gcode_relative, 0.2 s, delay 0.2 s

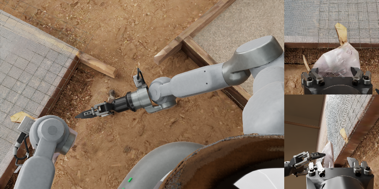R 459 -87 175, 61 77 -19, 3 -26 -96, 61. L 497 43 187, 33 8 -94, 22 -98 0, 81. Camera 118 15 1247, 20 -26 -95, -79 -61 0

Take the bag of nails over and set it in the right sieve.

T1 G91 G1 X-11.7 Y5.0 Z-0.8 A4.2 B0.7 C-1.3 S61.6
T2 G91 G1 X4.6 Y-9.2 Z0.5 A0.0 B0.0 C0.0 S74.1
